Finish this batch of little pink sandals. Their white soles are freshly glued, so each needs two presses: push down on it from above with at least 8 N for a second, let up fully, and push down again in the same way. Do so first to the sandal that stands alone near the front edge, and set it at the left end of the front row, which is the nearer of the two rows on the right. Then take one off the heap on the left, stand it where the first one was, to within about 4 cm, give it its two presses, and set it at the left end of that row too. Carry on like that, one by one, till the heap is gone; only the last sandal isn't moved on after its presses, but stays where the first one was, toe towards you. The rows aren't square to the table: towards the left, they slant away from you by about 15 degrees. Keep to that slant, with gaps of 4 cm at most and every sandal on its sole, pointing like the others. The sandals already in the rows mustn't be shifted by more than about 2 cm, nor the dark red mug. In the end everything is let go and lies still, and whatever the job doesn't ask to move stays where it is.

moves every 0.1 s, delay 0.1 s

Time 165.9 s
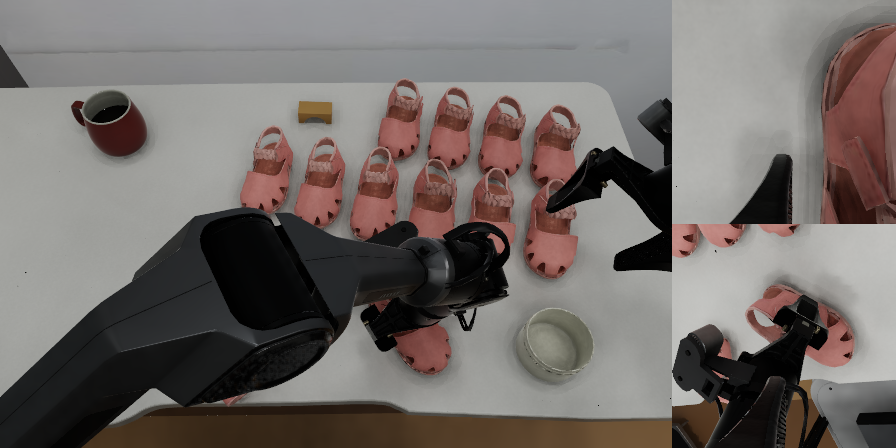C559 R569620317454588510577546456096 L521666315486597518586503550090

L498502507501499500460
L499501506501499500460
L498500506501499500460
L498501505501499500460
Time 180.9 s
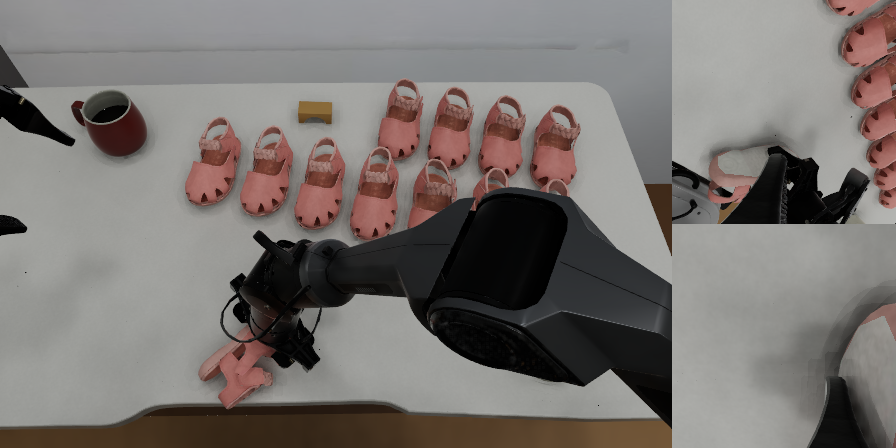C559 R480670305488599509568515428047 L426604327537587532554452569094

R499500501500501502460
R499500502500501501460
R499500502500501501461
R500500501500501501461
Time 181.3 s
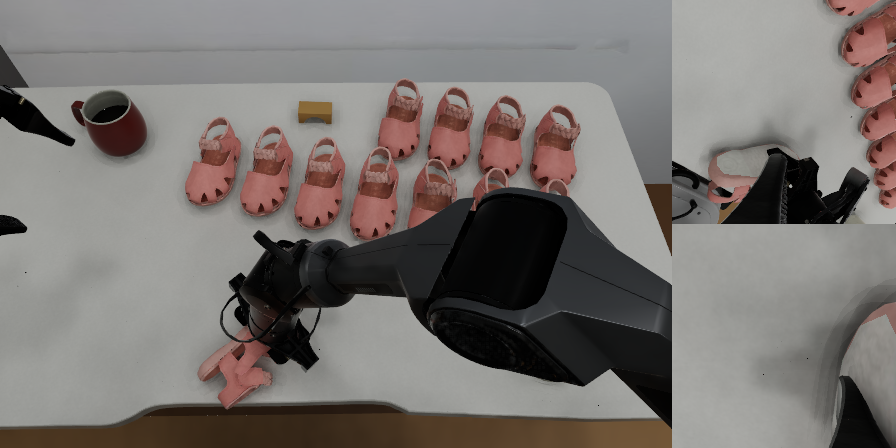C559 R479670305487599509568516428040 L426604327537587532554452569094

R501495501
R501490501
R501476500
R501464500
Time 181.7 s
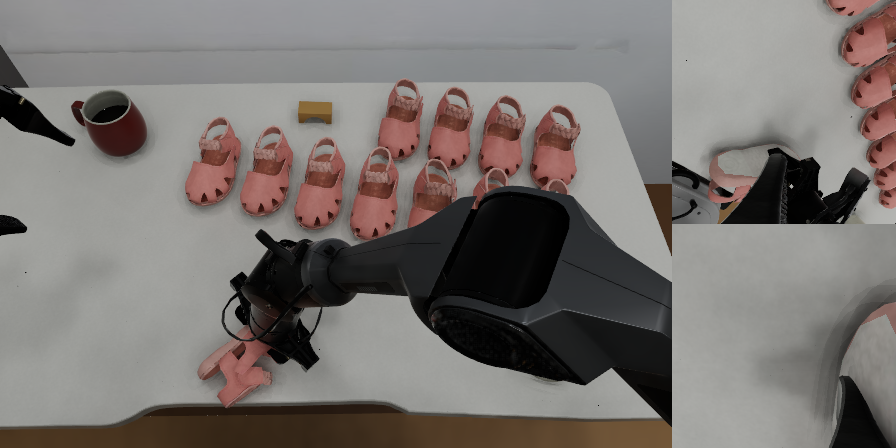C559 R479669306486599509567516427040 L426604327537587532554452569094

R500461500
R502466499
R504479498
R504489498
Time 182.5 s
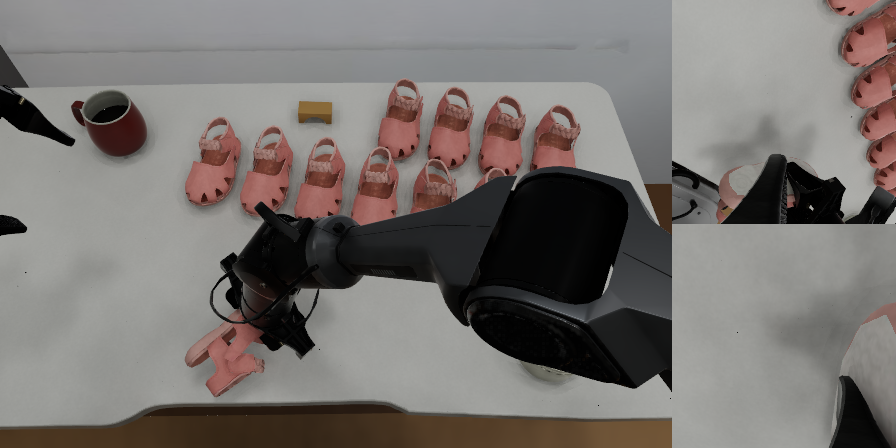C559 R478658306484598510567518427040 L426604327537587532554452569094

R502496499
R501497500
hold
hold
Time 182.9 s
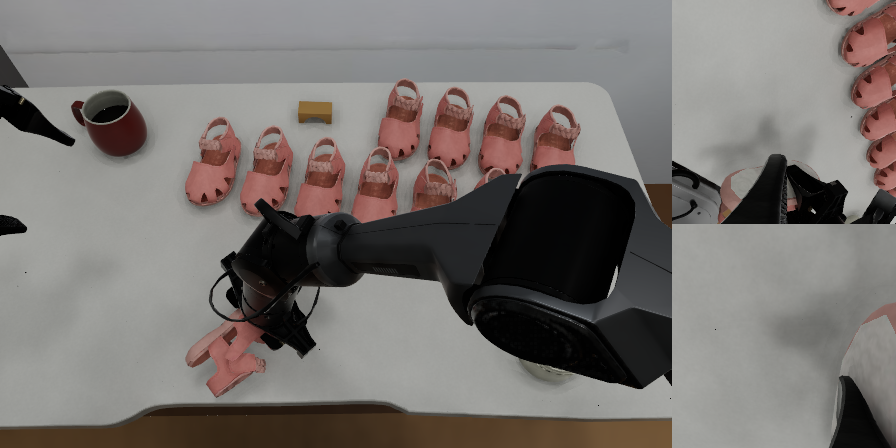C559 R478657306485598509567517427040 L426604327537587532554452569094

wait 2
R502499500498502501490
R505499501496504502490
R510497503492509504490
R513496504490513506490
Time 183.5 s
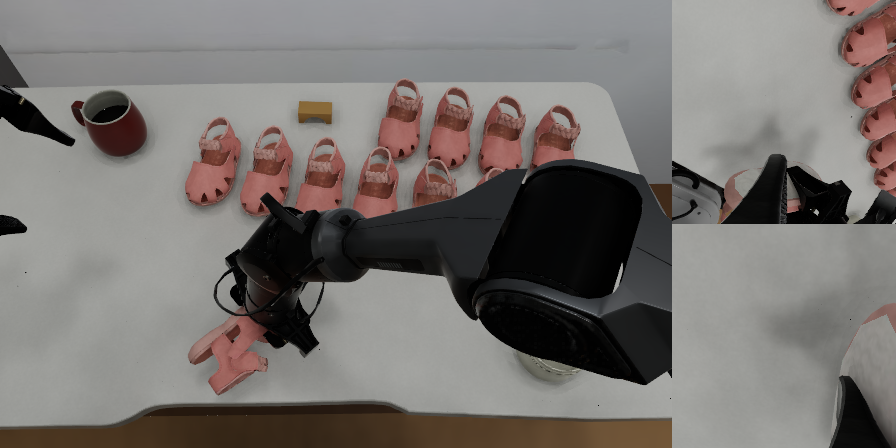C559 R480656306485599507564515425040 L426604327537587532554452569094

R516496504488516508490 L505501500500501500500
R516495505487517509490 L510502500500503501500
R515495506487517509490 L521504501501506501500
R514494507487517510490 L532505501501510502500
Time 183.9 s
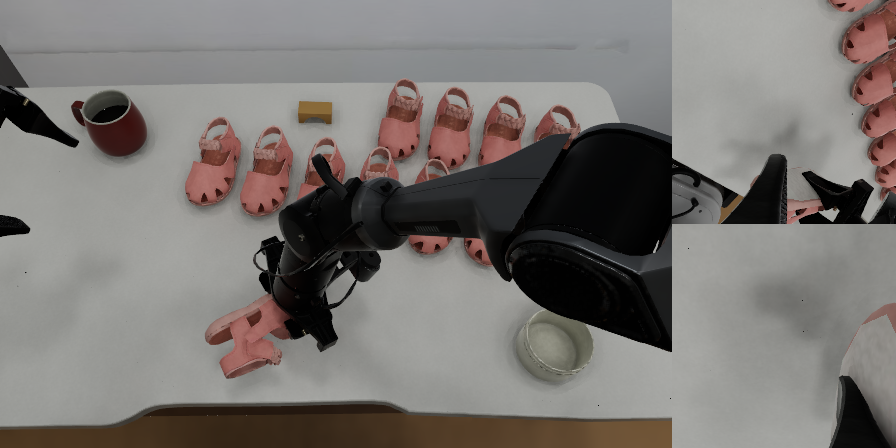C559 R486655306479598495548506412040 L428605327538587530555452568094

R514494507487517510490 L538506502502511502500
R515495506487517510490 L539506504502512502500
R515495507487518509490 L540507504503512503500
R516495506487518509490 L540508504502512503500
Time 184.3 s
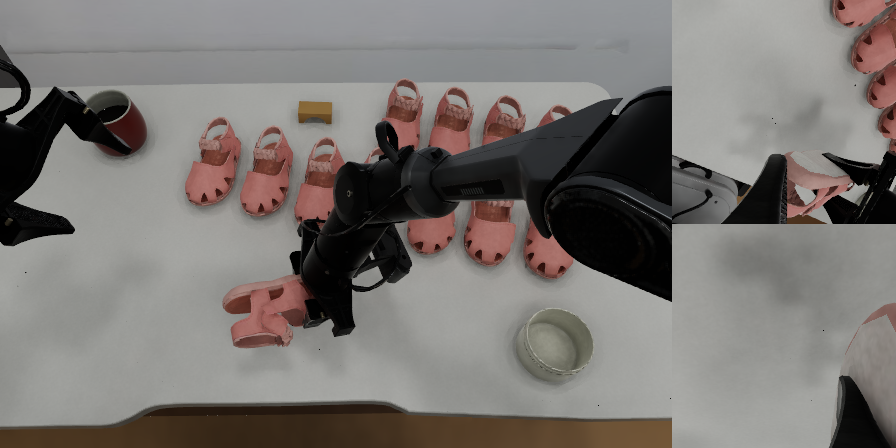C559 R491652309467594486528496404040 L440606327541588526565452559094

R516494504486517509490 L540510504502511502500
R516494503486517509490 L540511504502511502500
R516494504486517509490 L540509505503511502500
R516494504485517509490 L541508506503511502500
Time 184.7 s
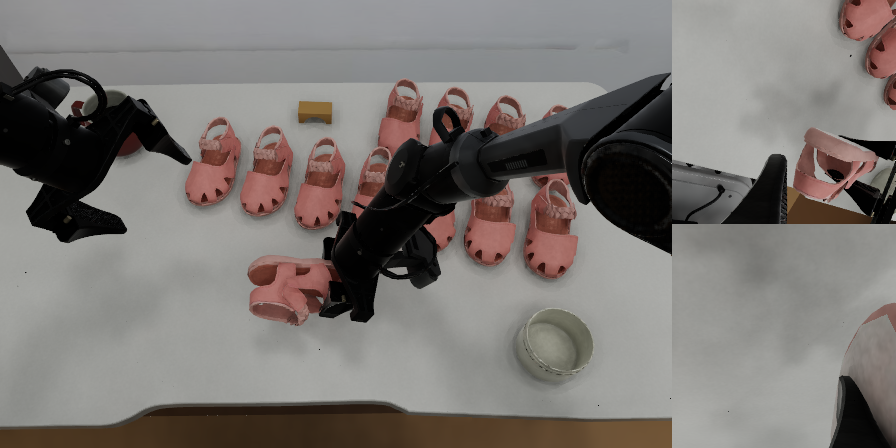C559 R496650311456588481508482402040 L454609327542588521574453548094

R516494504485517509490 L542507507504511502500
R516494503485517509490 L542506508505510502500
R516494503485517509490 L542507508505510501500
R516493503486517509490 L542507509505510501500
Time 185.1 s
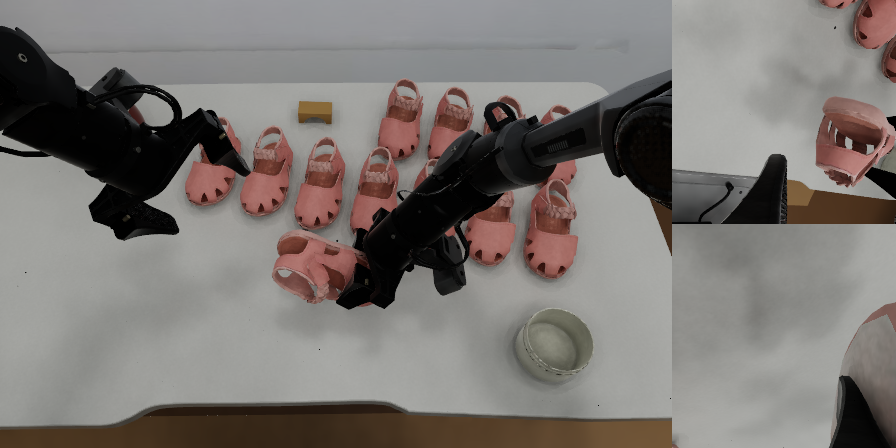C559 R502648313444580478490466406040 L468611327543589518581454537094

R516493504486517510490 L542506509505509501500
R516493504485517510490 L543506509506508500500
R516493504485517510490 L543506508506508500496
R516495503485517509490 L543506508506508500500
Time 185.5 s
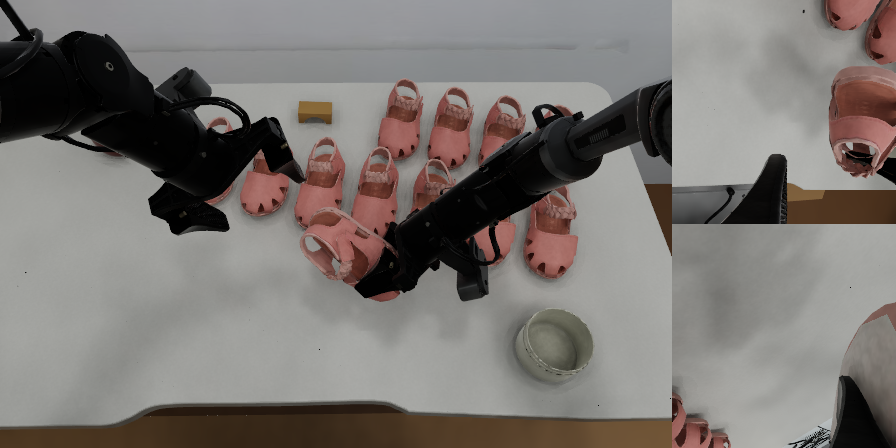C559 R508644316432571479475451416040 L482614328544588516585453525094

R516497502485517509490 L543506508506507500500
R514498501485516508490 L539505508506506499500
R511499500488512507490 L530504507505504499500
R508500499489510506490 L525503507505503499500
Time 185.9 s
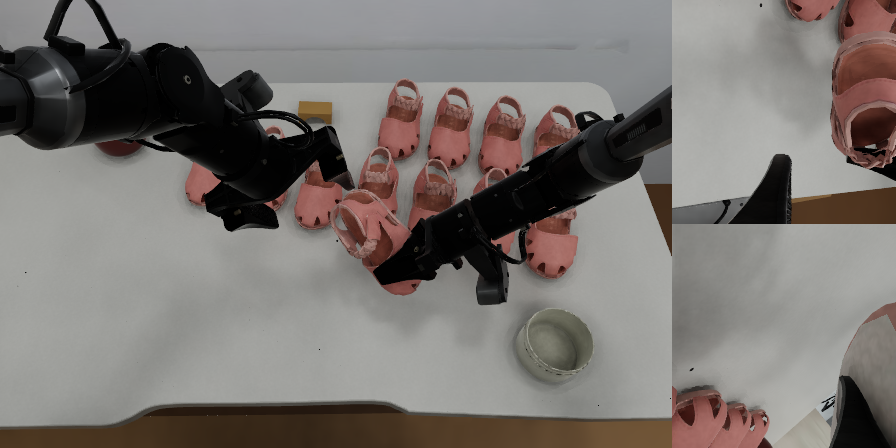C559 R513642319423562484465438430040 L494616329545588516587453516091

R507500499490509505490 L523502507504502499500
R506501498491508505490 L521501506504502499500
R505501498492506504490 L518501506503502499500
R503501497492505504490 L515501506503501499500
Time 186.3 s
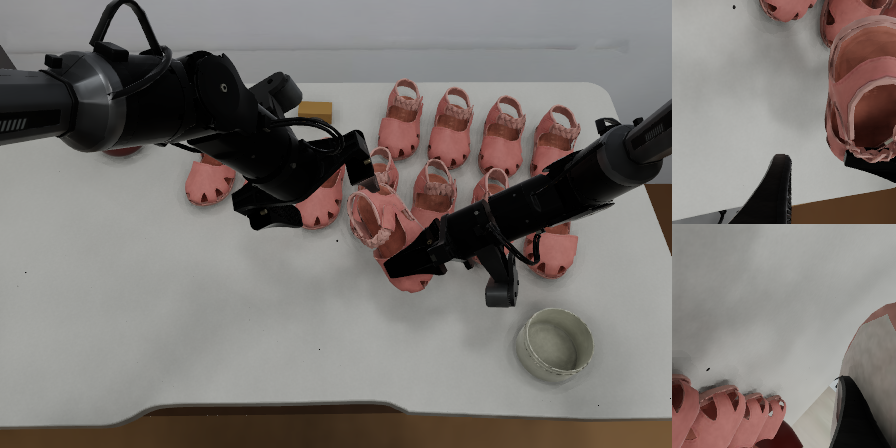C559 R516641320419557487461432438040 L500617330546587516587452512091

R502502497493504503490 L513501506503501499500
R502502497494504503490 L512501505503501499500
R502502497494504503490 L512501505503501499500
R503502497494505503490 L513500506503501499500
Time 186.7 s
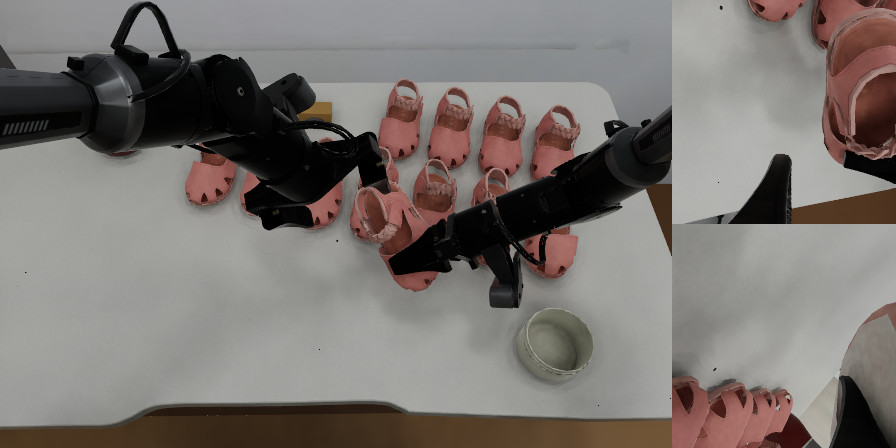C559 R517640321418555488460429442040 L503618330547587516587452510091

R502502497494504503490 L512500506503501499500
R500502496495503503490 L509499505503500499500
R499502496496501502490 L506499505
R498503496496501502490 L505499505
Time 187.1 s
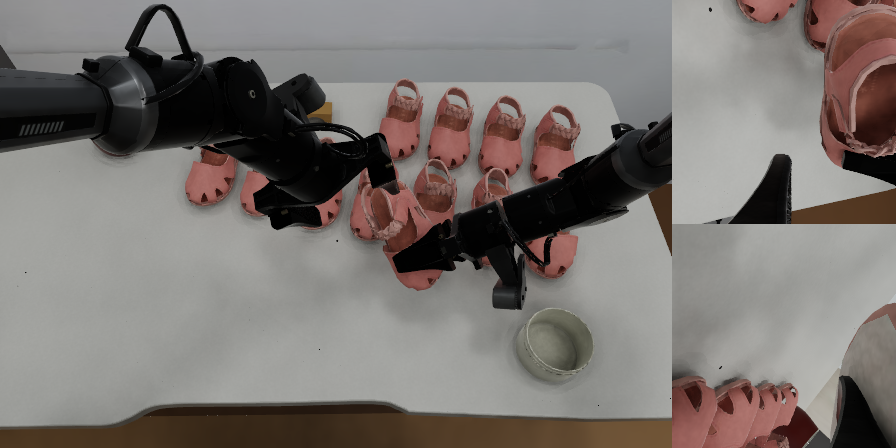C559 R518640321416554490459427445040 L505618330547587517587451508091

R498503496496501502490 L505499505
R498503496497500501490 L504499504
R499502497 L503500504
R499501498 L502500503
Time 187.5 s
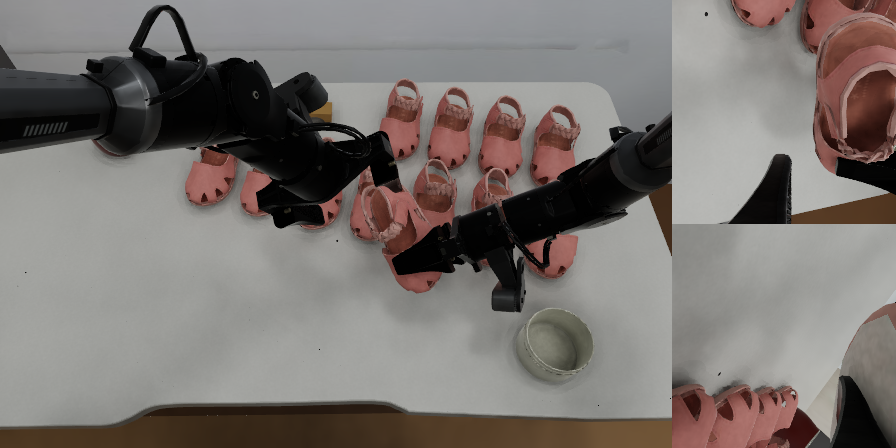C559 R518640321416553489460425447040 L506618331547586518587451508091

L501500502
hold
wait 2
L504505502500500499500
L507511504501500497500
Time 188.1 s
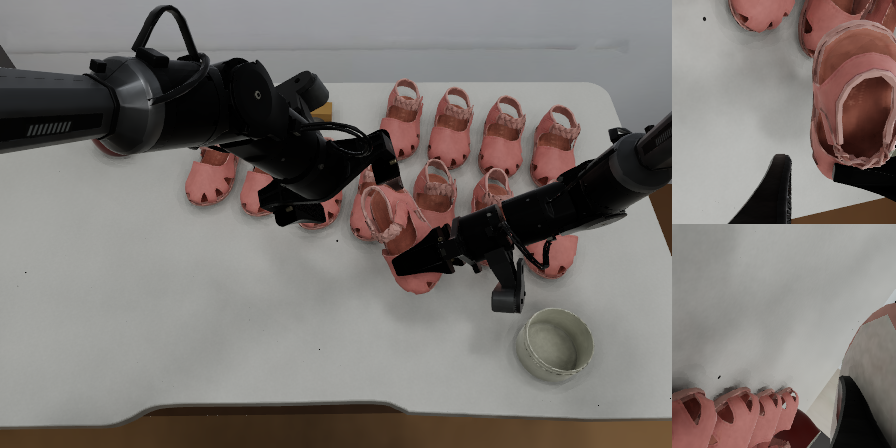C559 R518640321416553489460425448040 L507618331547586519587451508091

L513520506501500497500
L516525507501500496500
L512520505
L512516505
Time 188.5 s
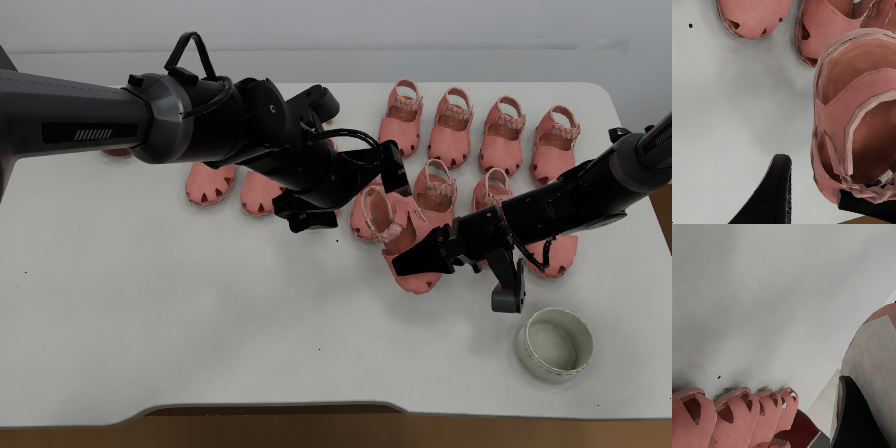C559 R518640321416553489460425448040 L510625333550584519585448507091

L511513505
L511513505
L509512503
L506507502
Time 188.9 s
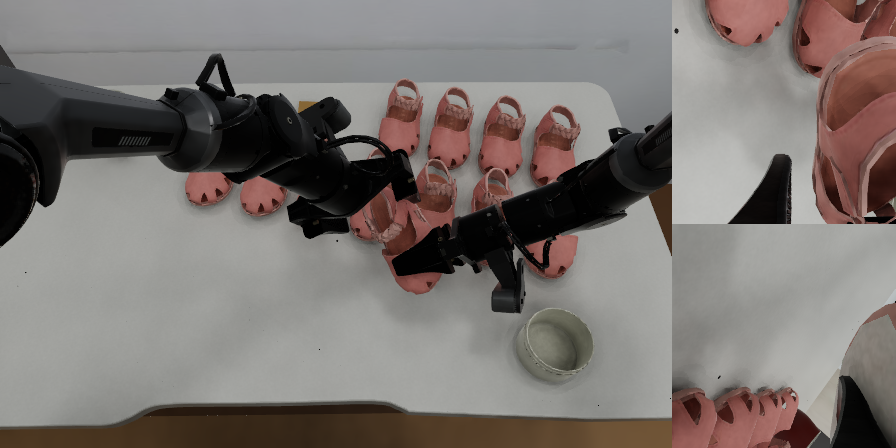C559 R518640321416553489460425448040 L514630335551584520585447507091

L505505502
L505505502
L506506502
L506507502
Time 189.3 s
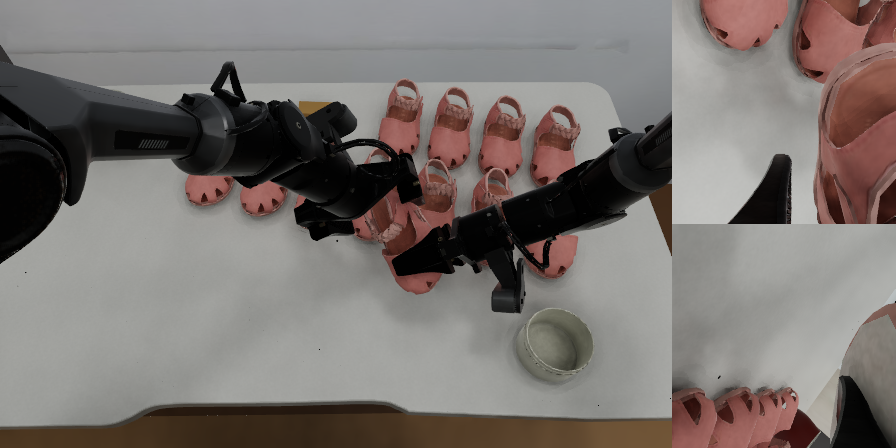C559 R518640321416553489460425448040 L515633336551584520585447507091

L505506501
L503504501
L502502501
L502501500500500500460
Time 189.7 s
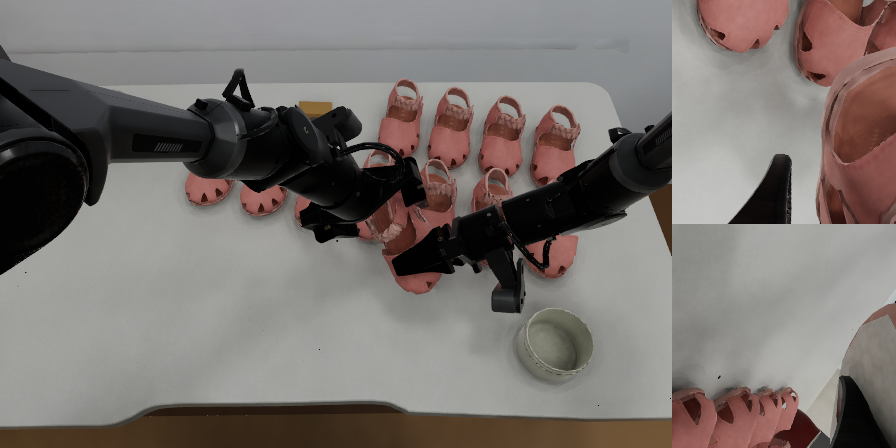C559 R518640321416553489460425448040 L517635336551584520585447507091

L501500500500500500460
L501499500500499500460
L500500499499499500460
L500500500499499500460
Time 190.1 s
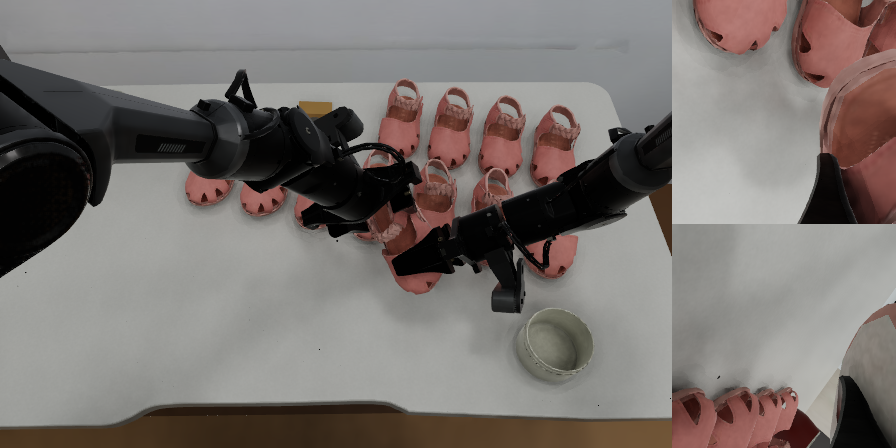C559 R518640321416553489460425448040 L517635336551584520585447506057

L500499500499499499460
L500500500499499499460
hold
hold
hold
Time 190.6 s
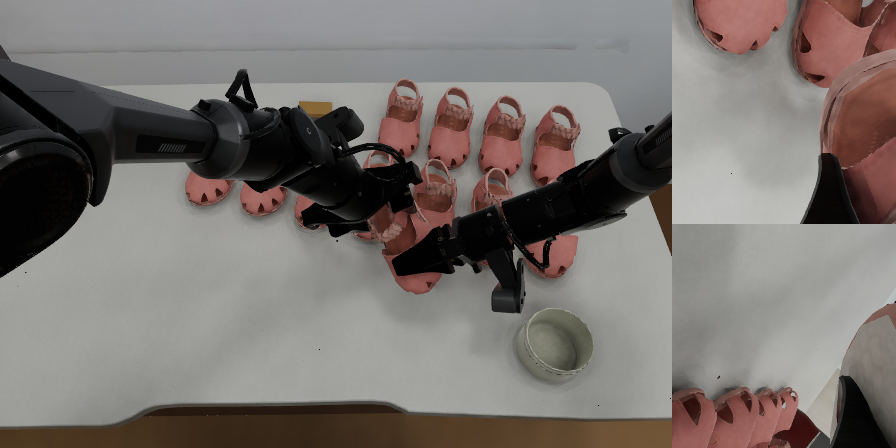C559 R518640321416553489460425448040 L517635336551584520585447506056

hold
R500500500500500500526
R500500500500500500526
R500500500500500501521
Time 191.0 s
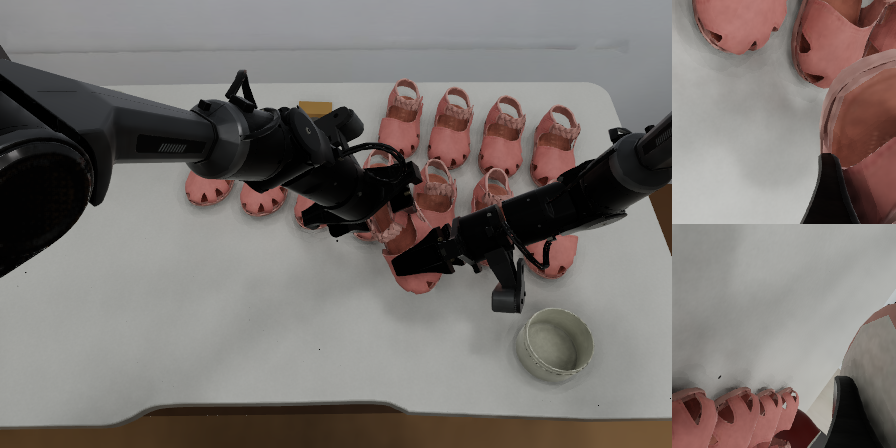C559 R518641321416553489460425448052 L517635336551584520584447507056

hold
hold
hold
hold
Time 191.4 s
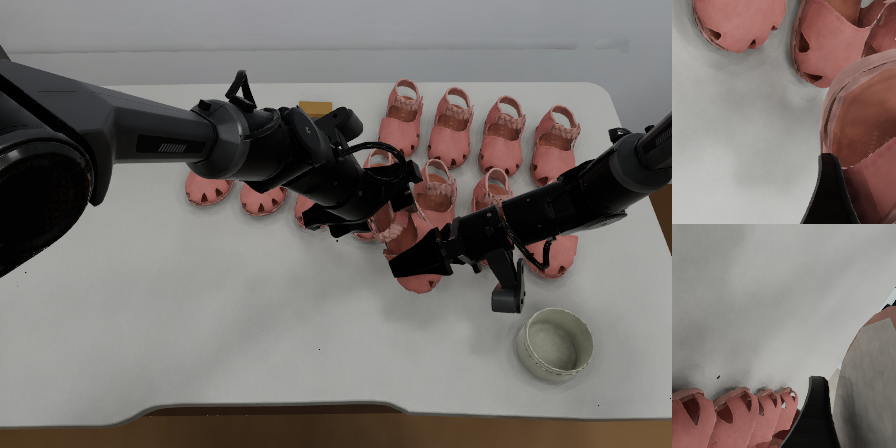C559 R518640321416552489460425448064 L517635336551584520584447508056

R504497501
R509494501
R520488502
R529482503
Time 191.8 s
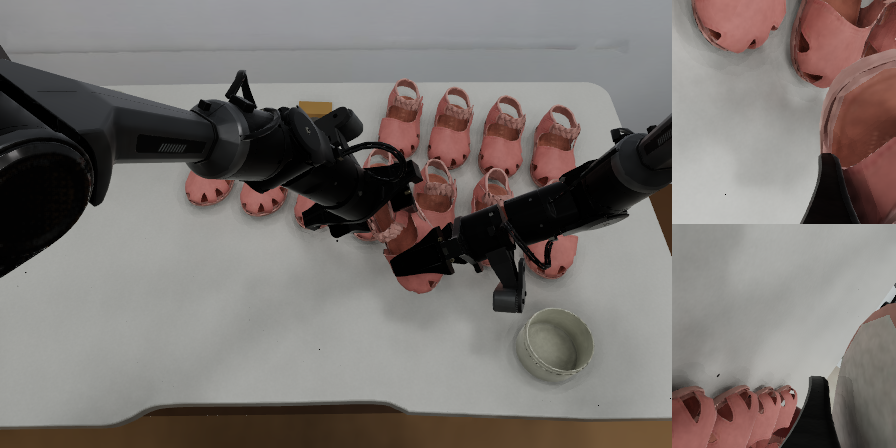C559 R519640321415552489460424448064 L517635336551584520584447508056

R535477503
R537476502
R535478501502497498500
R531481499504495498500
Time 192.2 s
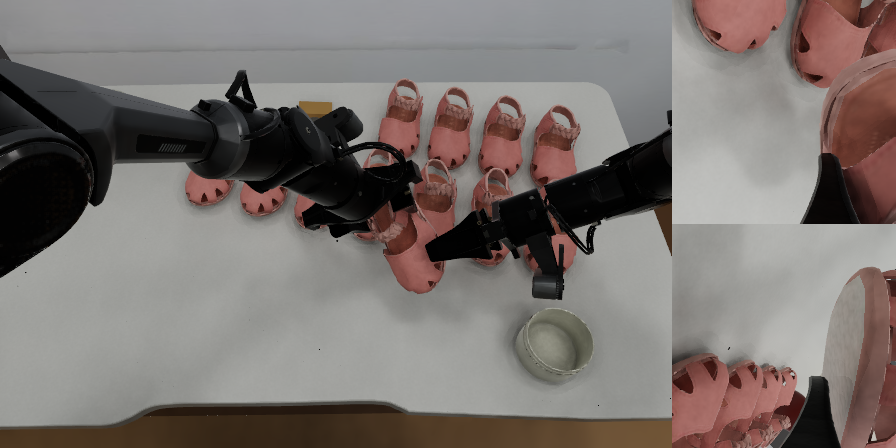C559 R529633323415551490461424448064 L517635336551584520584447508056

R524485498509490497500 L501502497499501502490
R519488499514487496500 L502505495497501504490
R516491500518484495506 L504512492493500508490
R516492501520483495506 L509517487489501511490
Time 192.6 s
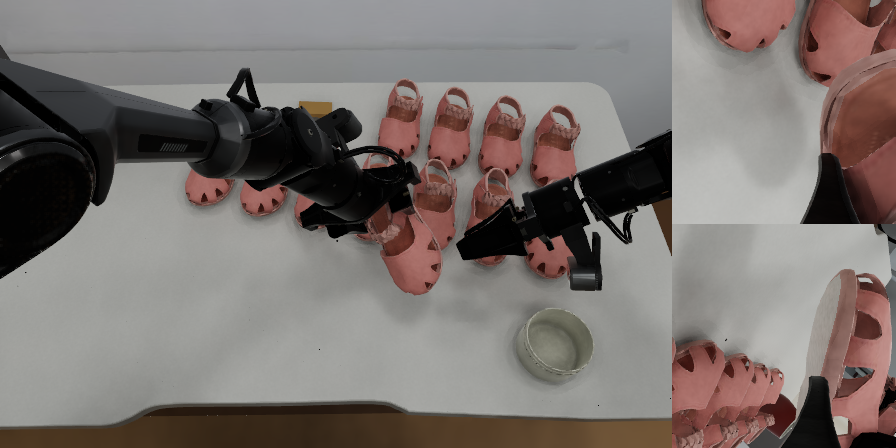C559 R536629321417554486465429438065 L516636336548585519586449509056

R516492501520483495506 L511521483486501514490
R516492502520483495500 L510524480485501515490
R515492502520482495505 L509524480485500516490
R516492502520482495500 L509524480485500516490
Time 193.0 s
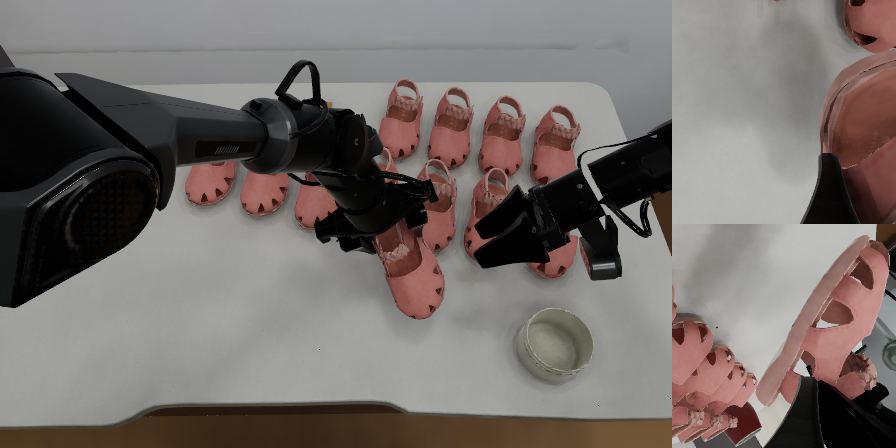C559 R540628319422560482476445420073 L519644331535594504593465514056

R516492502520483495500 L509523480485500516490
R516492502520483495500 L509523480484500516490
R516492502520483495505 L508524479484500516490
R517493503521483494505 L508524479485500516490
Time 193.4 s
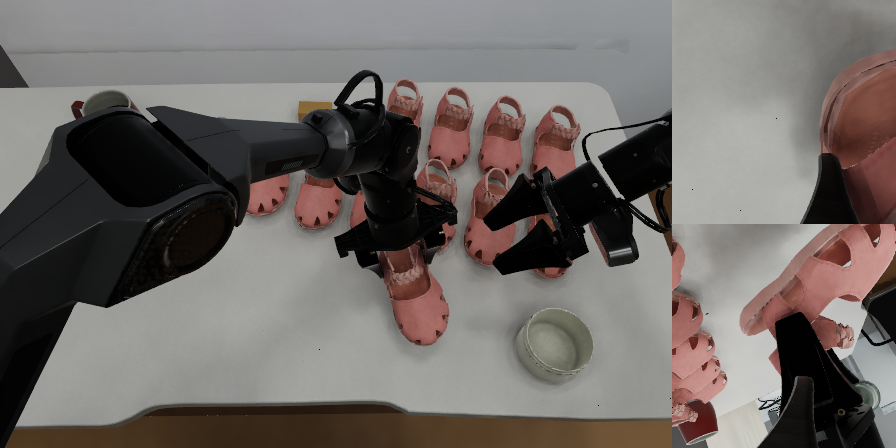C559 R544627318427566480491461408076 L522652326518597487597484518056

R517493503521483494505 L506525482488500513490
R517494504521483494500 L504526486491500509490
R518495504521483493500 L502525491495500505490
R519496504521484493500 L502522495498500502490
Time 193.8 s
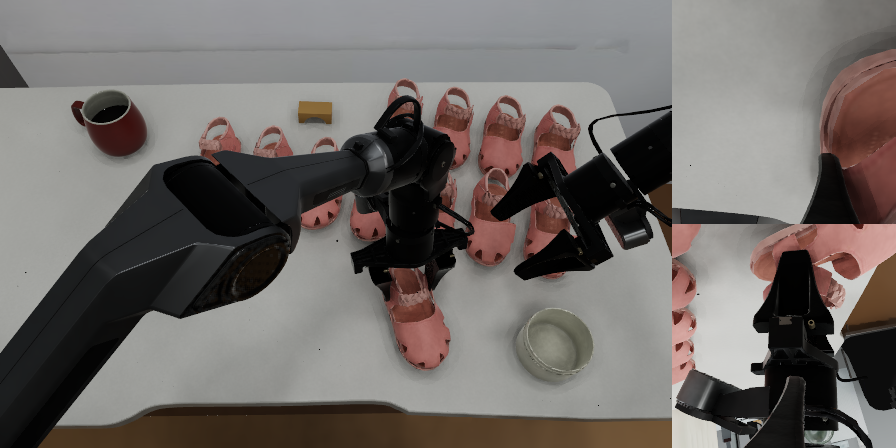C559 R548625317433571480509481402081 L523661321506597475598500520056

R519496504522484493506 L502515496
R518497503521484493506 L504509498
R518497503521484493505 L505504499
R519496503521484493500 L505503499
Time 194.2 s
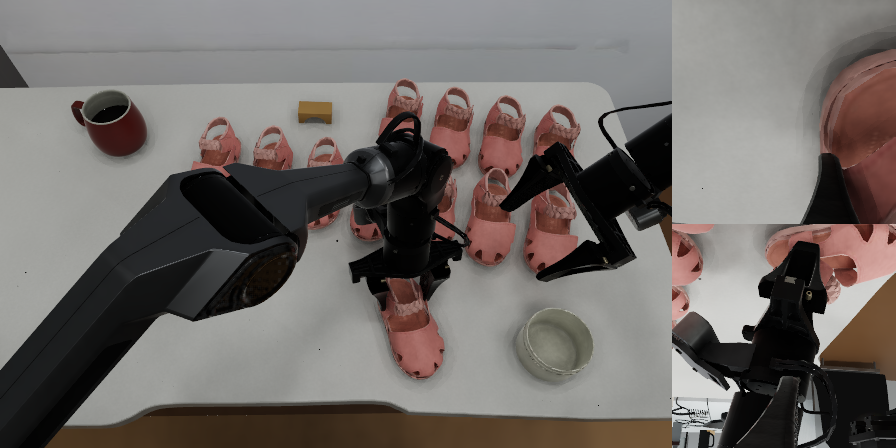C559 R553624316439577483527500404087 L522666320503596473598502520056

R519496503521484493500 L505503499501501499524
R519496504521484493500 L505502499500501500524
R519496504522484493506 L505502499500501500519
R519496504522484493506 L504501498
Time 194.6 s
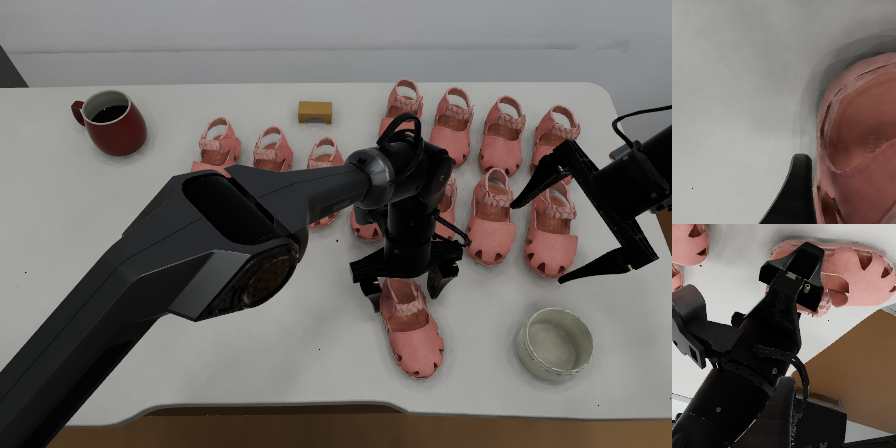C559 R557623316444582489544518412090 L523666320504596473598502520077

R518495504522483493505 L502500497
R518495505521483493500 L502501496
R518495505521484493500 L502501497
R518496505520486493500 L501500498
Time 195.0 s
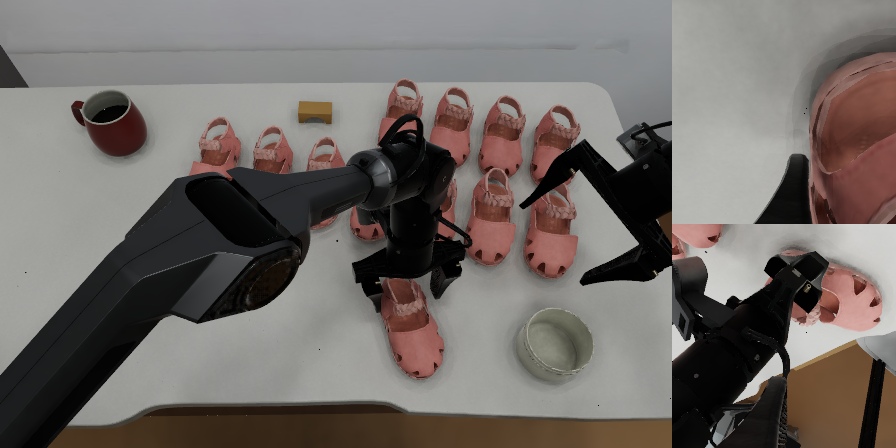C559 R561622315448585496560533427095 L523667320504596473598501519078

R516497505516489494500
R515497505515490494500
R515496505516489494500
R515496506515490494500
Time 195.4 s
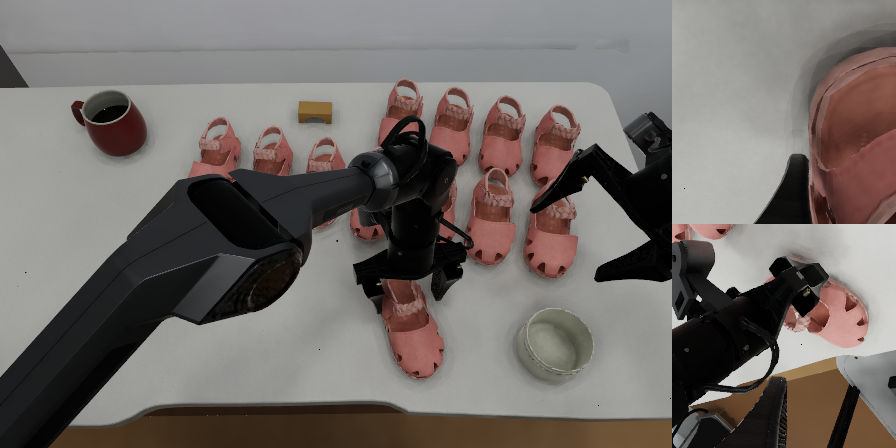C559 R564621315450587502569541441095 L523667320504596473598502519078

R514497506513492495500
R513497506511494495500
R511498506509496495500
R509498507507498496500
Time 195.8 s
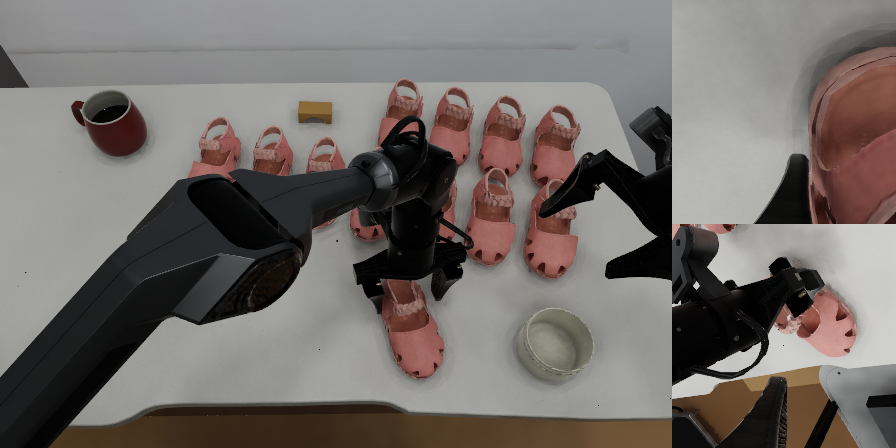C559 R566620315451587506575545452095 L523667320504596473598502519078

R508499507505500496500
R508499506505500497500
R508499506505501497500
R508499506504501497500
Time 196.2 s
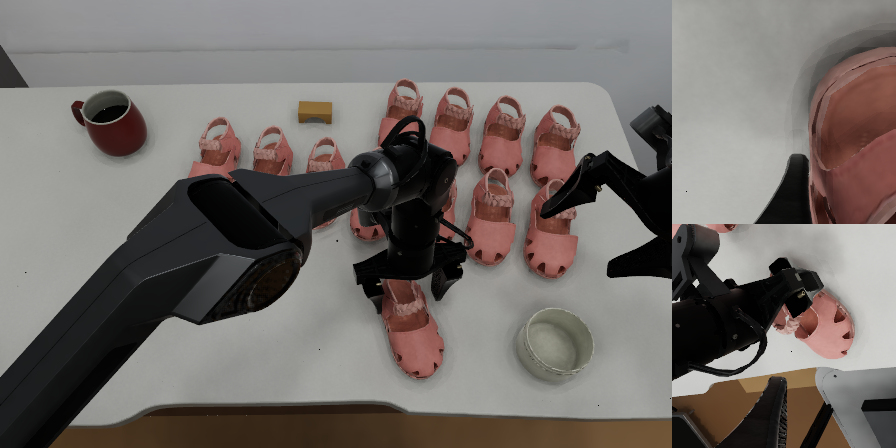C559 R567620315451587506576546454095 L523667320504596473598502519078

R505498506503501497500
R503499504502500498500
R502499503
R501499502
